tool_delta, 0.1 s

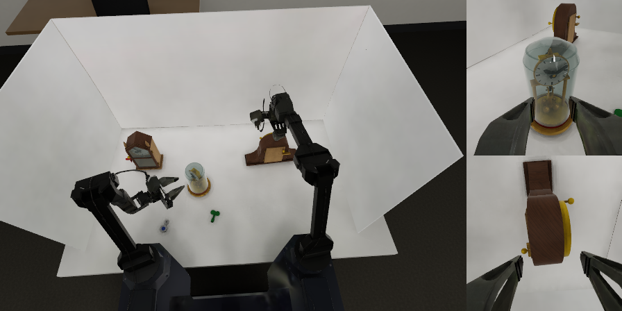R 164 871 664, 1 100 5, -10 -5 99, 66. L -250 959 463, 77 26 58, 60 2 -80, 39. Camera 1092, -2 85 53, 100 2 0

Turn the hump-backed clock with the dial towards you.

R490499504508501500501 L500500500
